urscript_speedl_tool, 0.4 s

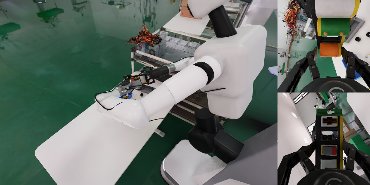R 11 658 782, -90 3 -43, 27 83 -50, 64. L -43 679 790, 29 41 86, 28 83 -48, 60. Camera 997, 0 71 70, 100 0 0

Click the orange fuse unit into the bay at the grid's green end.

speedl(in_tool([0.001, 0.000, 0.000, 0.00, 0.00, 0.00]), a=5) # right
rq_move(128) # right
speedl(in_tool([-0.007, 0.002, -0.024, 0.00, -0.01, 0.00]), a=5) # left
rq_move(97) # left
